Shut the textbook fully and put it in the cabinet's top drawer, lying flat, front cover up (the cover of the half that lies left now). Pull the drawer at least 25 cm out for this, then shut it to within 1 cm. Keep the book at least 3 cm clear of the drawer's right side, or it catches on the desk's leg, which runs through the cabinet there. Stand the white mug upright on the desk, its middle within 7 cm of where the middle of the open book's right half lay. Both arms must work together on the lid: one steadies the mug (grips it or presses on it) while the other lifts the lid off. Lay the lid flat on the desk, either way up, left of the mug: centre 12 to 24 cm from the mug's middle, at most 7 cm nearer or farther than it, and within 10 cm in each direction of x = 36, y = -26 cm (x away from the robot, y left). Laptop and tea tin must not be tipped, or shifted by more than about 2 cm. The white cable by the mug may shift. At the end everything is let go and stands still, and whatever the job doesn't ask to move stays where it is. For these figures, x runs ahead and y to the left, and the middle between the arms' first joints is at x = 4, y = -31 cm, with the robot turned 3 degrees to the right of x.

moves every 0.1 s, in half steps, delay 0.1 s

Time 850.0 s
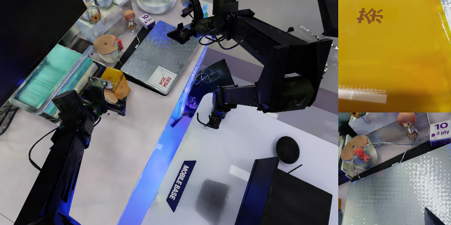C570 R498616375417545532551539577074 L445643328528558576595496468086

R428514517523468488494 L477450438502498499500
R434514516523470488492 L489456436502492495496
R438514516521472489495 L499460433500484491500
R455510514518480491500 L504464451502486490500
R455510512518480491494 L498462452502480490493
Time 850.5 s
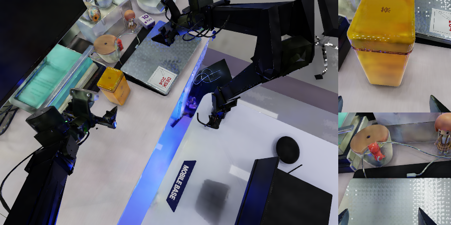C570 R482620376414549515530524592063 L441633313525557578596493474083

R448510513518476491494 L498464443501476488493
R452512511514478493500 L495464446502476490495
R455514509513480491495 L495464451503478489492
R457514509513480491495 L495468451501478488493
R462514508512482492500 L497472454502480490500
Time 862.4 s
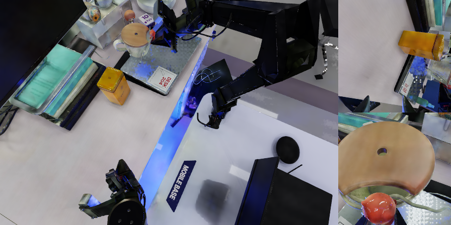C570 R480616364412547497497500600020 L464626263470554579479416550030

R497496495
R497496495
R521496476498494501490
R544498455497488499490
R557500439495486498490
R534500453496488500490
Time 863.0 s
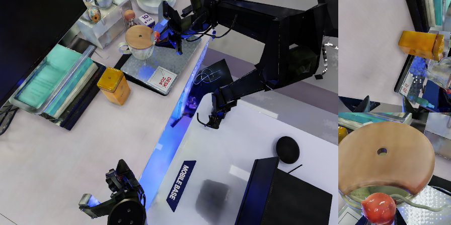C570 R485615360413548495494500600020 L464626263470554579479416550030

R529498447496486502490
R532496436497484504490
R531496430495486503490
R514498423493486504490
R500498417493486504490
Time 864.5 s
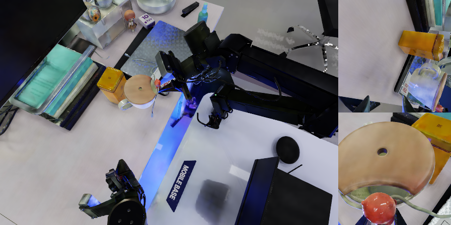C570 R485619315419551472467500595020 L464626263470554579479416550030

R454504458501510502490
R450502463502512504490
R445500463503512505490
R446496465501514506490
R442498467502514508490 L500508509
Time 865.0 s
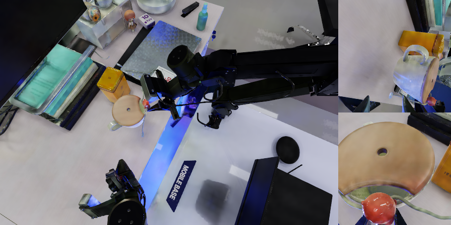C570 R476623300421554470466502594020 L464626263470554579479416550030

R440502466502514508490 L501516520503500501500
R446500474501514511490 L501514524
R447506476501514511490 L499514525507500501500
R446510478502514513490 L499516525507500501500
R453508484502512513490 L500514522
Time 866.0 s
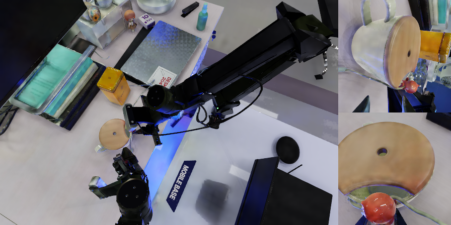C570 R464636286423557472467502595020 L464633273469551580481414547030

R486498516503510510490 L497506513
R486498516505510509490 L499504512
R488498515504510507490 L499504512504502500500
R489502517505510506490 L498502514
R490504516505510504490 L499500512
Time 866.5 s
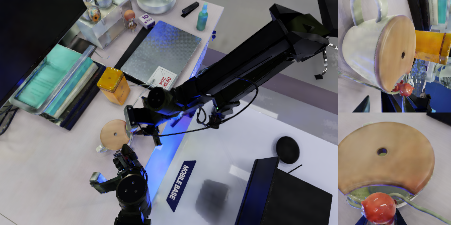C570 R464638286422556472468502595020 L463635275469549581481413545030

R491502518505510504490 L501500506
R493502517505510502490 L502496504
R493500517505510502490 L502496504
R494502519505510502490 L502496504
R493502517505510502490 L502496504
R493502517505510502490 L502498504
R494502519505510502490
R494500519505510502490
R493502517505510502490 L501496502
R493502517505510502490 L501496502
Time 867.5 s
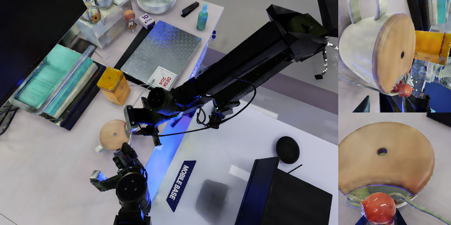C570 R463638286422555472468503595020 L463635276469549582481413545030

R494502519505510502490
R496500518505510502490
R495500516505510502490
R496502518505510502490
R495502516505510502490
R493500517505510502490
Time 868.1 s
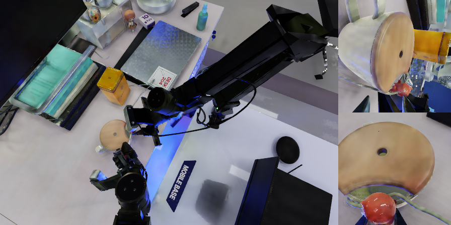C570 R463638286422555472468503595020 L463635277470548582481412544030

R493500517505510502490
R495502516505510502490
R496502518505510502490
R493500517505510502490
R493500517505510502490
R496502518505510502490
R494502519505510502490
R493502517505510502490
R493500517505510502490
R497500508503506501490 L492498502
R500500500500500500490 L481498503
L480498508
R497500504 L485496514
R497500511503506501490 L489496519
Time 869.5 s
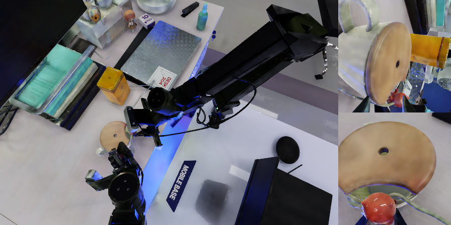C570 R464638285423555469466504594020 L460635277470549582481413545030

R497500508503506501490 L488498520
R497500504 L489496514
L493496508
L496496505
L496496505
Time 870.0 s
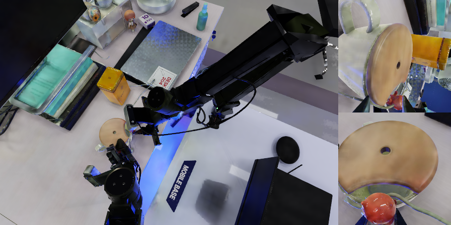C570 R463638286422555472469503595020 L459635279471549582481413545030

R500500496 L495490507
L493484508
L493478508
L491474509
L494476510
L495482507
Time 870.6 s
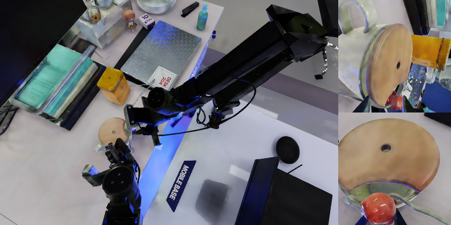C570 R463638286422555472469503595020 L458634280471550581481413546030

R498500505 L491488509506498504500
R496500518505508502490 L488496511506498504500
R494500519505508502490 L489498510506498504500
R494500519503508501490 L492500511506500504500
R494500519503510501490 L490500512506500504500
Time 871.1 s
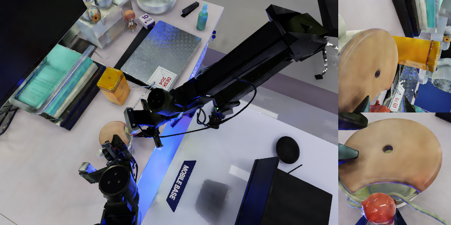C570 R464638283423555468464504593020 L456631282469545584482411541030

R495500516503510501490 L492500511506500504500
R495500516503510501490 L496500506
R495500516503510501490
R493500517503510501490
R493500517503510501490
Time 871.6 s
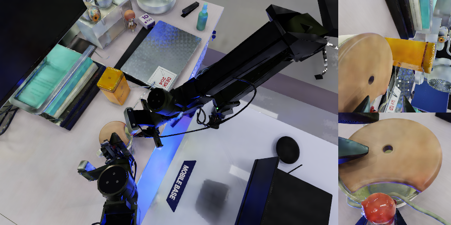C570 R464638283423555468464504593020 L455631284468542585484409538030

R495500516503508501490
R493500517503510501490
R493500517503510501490
R494500519503510501490
R496500518503510501490
R496500518503510501490
R493500517503510501490
R493500517503510501490
R496500518503510501490
R496500518503510501490
R495500516503510501490
R495500516503510501490
R494500519503510501490
R494500519503510501490
R494500519503510501490
R495500516503510501490
R495500516503508501490
R495500516503508501490
R496500513503508501490
R496500513503508501490
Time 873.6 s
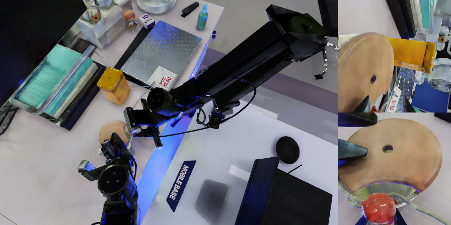C570 R464638284423555468464504593020 L455631284468542585484409539030

R496500513503508501490
R496500513503508501490 L511500481497500499500
R496500513503508501490 L523500461495500498500
R496500513503506501490 L525502451491498496500
R496500513503508501490 L524508450491498496500
R496500513503508501490 L513522464489498497500
R496500513503508501490 L506534481488496495500
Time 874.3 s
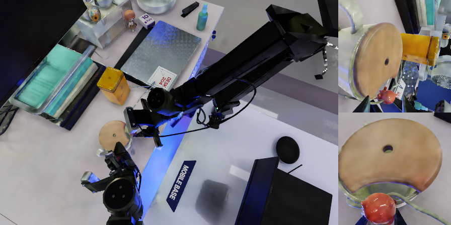C570 R464638284423555468465504593020 L459631276470545584482411542030

R496500513503506501490 L502524490492496497500
R496500513503506501490 L499514494
R497500513503506501490 L492506502
R497500513503508501490 L488504508
R496500513503508501490 L488498515
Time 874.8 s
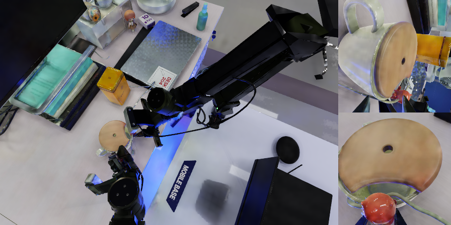C570 R464638284423555468465504593020 L460635274470550581481413546030

R496500513503506501490 L487496518
R497500511503506501490 L489496517
R497500511503506501490 L489496514
R497500511503506501490 L493496513
R497500508 L491496514
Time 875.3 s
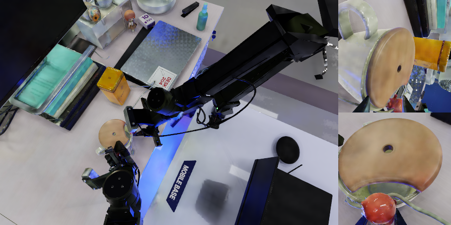C570 R464638285422555470466503594020 L458635278470550581481413546030

R498500505 L491496514
R498500505 L489494514
L491494509
L494494505
R503500496 L495494503
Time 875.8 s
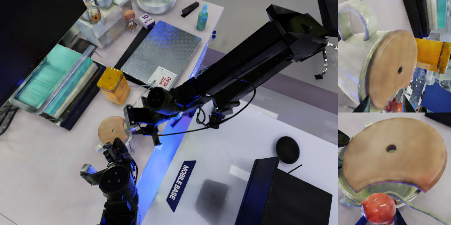C570 R463638286421555473469503595020 L456635280471550581481414546030

R503500496 L495494503
L495492503
L495492503
L496494502
L496494502
L496494502
R498500505 L496494502
R498500505 L496496502
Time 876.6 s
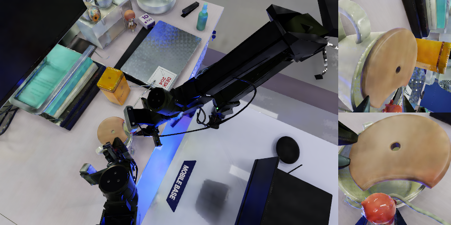C570 R464638285422556470467503594020 L456635280471550582481413546030

R496500506
R496500506
R498500505
R498500505
R496500506
R498500505
R498500505
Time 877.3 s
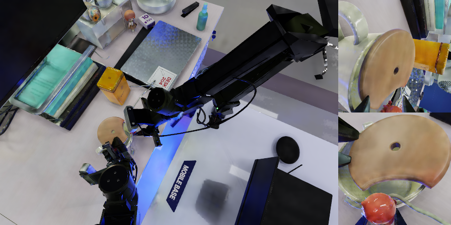C570 R464638285422556470467503594020 L456634280470550581481413546030

R496500506
R496500506
R498500505
R496500506
R496500506
R498500505
R498500505
R496500506 L503496496487496493500
R496500506 L507494492473490487500
R498500505 L507502487464488483500
R498500505 L507514483461488482500
R496500506 L503522485459488481500
R498500505 L503522485459488481500
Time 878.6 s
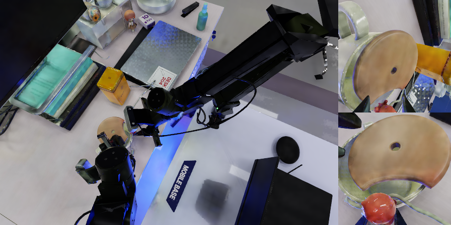C570 R464638285422556470467503594020 L456633280470567568468426559030

R496500506 L503520485460488478500
R496500506 L503520485461488477500
R498500505 L502518483474492484500
R498500505 L504514482485498492500
R496500506 L505514488490500494500
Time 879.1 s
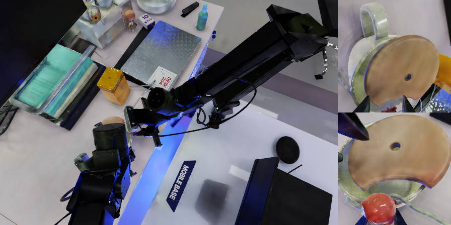C570 R464638285422556470467503594020 L457635278474584548455446571030

R496500506 L504516494490500494500
R498500505 L504520494490500494500
R498500505 L504520494490500494500
R496500506 L505514493493500495500
R496500506 L504508491494500496500
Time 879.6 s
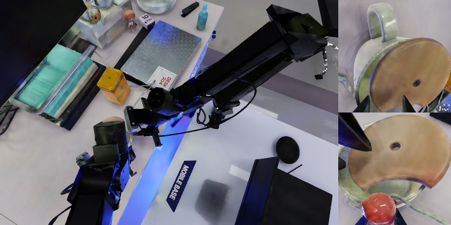C570 R464638285422556470467503594020 L457638278477587544454451574030

R496500506 L502508495
R498500505 L498510501
R498500505 L496508505499500498500
R496500506 L495502507
R498500505 L498500505502502499500
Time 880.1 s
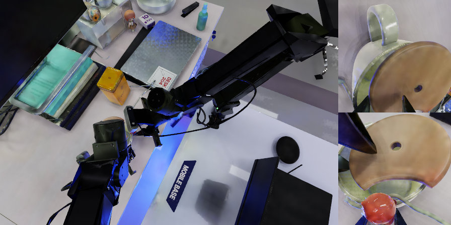C570 R464638285422556470467503594020 L456639278477587543453452574030

R498500505 L498498505503502501500
R498500505 L498496505504502503500
R496500506 L496496502
R496500506
R498500505 L497500495
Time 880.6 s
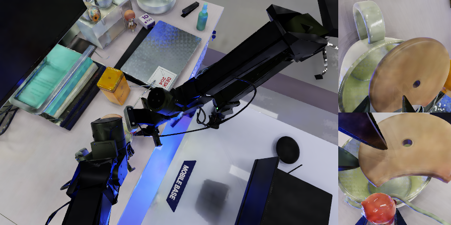C570 R464638285422556470467503594020 L456638281476586546454449573030

R498500505 L500500496
R496500506 L500502496
R498500505 L500502496
R498500505 L500500496
R498500505 L500500496
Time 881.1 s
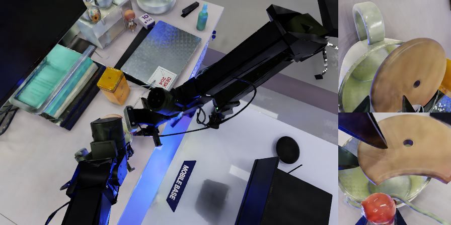C570 R464638285422556470467503594020 L455638281476586546454449573030

R498500505 L500502496
R498500505 L500502496
R497500504 L500500496
R497500504 L500500496
R497500504 L500502496
R497500504 L500502496
R497500504 L500500496
L500500496
L500502496
L500502496
L500500496
L500500496
L500502496
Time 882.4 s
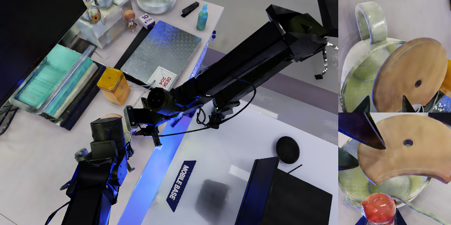C570 R464638285422555471467503594020 L455638281476586546454449573030

L500502496
L500500496
L500500496
L500500496
L500502496
L496506502504500503506
L491512509507498505506
L487514514508498507511
L487514518508498507508
L491512509505498504500
L497506504
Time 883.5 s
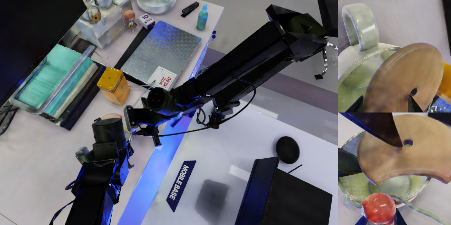C570 R464638285422555471467503594020 L453640284472582550455443569042

L501504497501500502493
L502504495504500503493
L503498492508500507489
L503496489512500510491
L504490491517500511487
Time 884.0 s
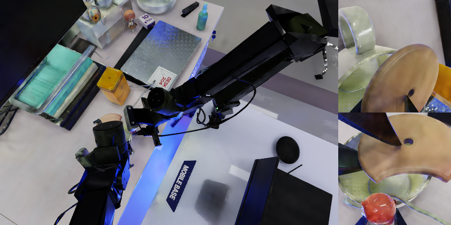C570 R464638285422555471468503595020 L452640284469578554457438565033

L502486495521500514491
L502482499523500515489
L499480503523500515493
L498476505523500515479
L498476505524500517482
